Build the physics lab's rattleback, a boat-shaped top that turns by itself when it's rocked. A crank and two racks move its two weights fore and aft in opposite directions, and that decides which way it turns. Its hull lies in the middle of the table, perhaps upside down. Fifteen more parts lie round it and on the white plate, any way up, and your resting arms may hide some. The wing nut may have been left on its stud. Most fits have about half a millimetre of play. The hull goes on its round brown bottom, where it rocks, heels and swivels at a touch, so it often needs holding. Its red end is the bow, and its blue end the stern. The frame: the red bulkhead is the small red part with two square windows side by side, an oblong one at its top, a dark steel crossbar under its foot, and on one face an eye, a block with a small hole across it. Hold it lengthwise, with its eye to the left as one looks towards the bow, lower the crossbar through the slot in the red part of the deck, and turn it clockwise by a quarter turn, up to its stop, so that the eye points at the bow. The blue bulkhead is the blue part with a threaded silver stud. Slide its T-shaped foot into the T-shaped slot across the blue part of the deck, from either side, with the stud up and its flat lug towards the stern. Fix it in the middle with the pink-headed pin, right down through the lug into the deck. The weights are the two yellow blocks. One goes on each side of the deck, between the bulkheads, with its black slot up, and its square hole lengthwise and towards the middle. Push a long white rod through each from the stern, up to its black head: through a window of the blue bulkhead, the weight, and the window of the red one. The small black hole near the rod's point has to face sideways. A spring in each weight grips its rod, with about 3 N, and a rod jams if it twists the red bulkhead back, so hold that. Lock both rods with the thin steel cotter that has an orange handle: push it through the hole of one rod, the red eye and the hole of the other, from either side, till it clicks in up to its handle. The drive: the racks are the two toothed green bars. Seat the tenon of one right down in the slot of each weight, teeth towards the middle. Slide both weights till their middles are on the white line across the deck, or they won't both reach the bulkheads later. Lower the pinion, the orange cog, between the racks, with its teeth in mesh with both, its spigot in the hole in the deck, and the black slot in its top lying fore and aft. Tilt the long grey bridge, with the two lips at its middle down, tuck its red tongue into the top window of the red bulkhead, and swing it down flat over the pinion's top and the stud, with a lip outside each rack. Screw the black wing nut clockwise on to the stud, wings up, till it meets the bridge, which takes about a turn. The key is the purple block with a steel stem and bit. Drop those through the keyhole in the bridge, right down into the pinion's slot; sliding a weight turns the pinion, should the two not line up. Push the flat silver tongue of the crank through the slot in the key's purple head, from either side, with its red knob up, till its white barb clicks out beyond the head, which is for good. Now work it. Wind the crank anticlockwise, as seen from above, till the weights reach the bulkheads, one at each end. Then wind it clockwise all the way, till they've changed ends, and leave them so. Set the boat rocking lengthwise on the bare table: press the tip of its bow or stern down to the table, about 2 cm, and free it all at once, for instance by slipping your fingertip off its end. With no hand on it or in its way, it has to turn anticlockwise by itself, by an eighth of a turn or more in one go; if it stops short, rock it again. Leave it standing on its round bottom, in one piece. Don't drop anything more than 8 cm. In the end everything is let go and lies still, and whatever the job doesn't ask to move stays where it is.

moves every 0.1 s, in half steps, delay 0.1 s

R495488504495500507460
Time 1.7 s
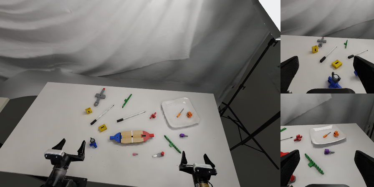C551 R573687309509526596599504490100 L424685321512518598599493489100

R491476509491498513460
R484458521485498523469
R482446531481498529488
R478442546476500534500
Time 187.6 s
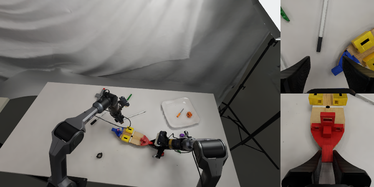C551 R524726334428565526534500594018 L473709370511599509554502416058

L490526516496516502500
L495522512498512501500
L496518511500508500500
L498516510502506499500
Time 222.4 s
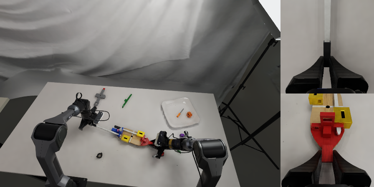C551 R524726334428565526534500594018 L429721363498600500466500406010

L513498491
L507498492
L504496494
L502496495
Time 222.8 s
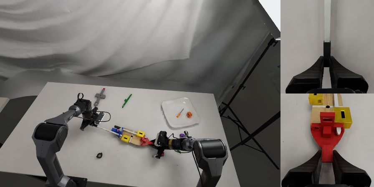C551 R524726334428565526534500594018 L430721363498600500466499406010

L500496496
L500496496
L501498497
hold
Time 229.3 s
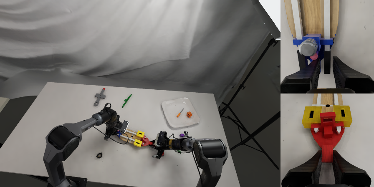C551 R524726334429565525534500594018 L467721349501600499467500406023

L487488502
L491472500
L493456499
L494444501
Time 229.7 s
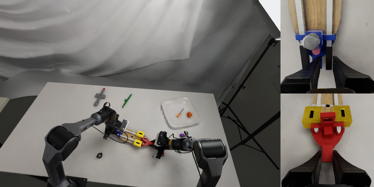C551 R524726334429565525534500594018 L466719350501600501467501406023

L479462517500500504515
L467484527498500505515
L462500532499502507508
L471516523496502506500
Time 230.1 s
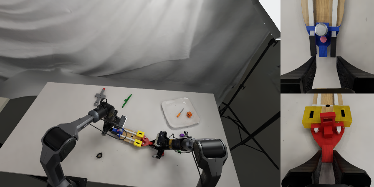C551 R524726334429565525534500594018 L464713354501600502468503405037

L483528511495502504500
L489532505495502504500
L494530505
L495528503
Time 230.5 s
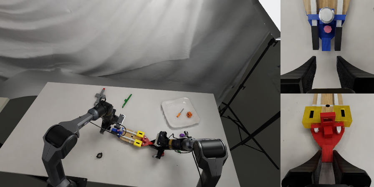C551 R524726334429565525534500594018 L461716356499600502467501406037

L495528503
L494526501
L491528500
L492524497
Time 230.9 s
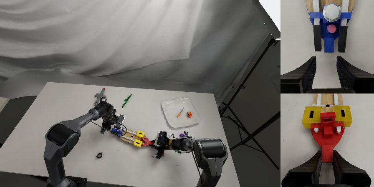C551 R524726334429565525534500594018 L461719358499600502467502406037

L493520495
L494516492
L494514492
L494512492
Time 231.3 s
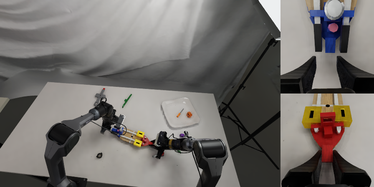C551 R524726334429565525534500594018 L460720358499600502467502406037

L496512493
L496510493
L497506495
L498504496
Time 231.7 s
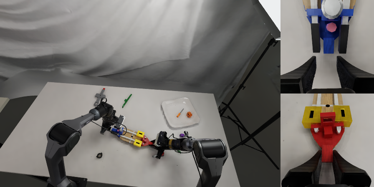C551 R524726334429565525534500594018 L460721358498600501467500406037

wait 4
L505502496
L507504492
L510504488
L514502488
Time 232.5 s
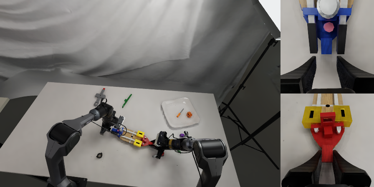C551 R524726334429565525534500594018 L460722357498600500466499406037

L520500490
L520498495
L521496497
L524498495
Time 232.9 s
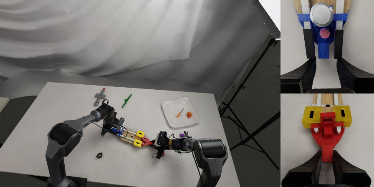C551 R524726334429565525534500594018 L461722355496600500466499406037

L526498494
L531498491
L535498490
L538498490
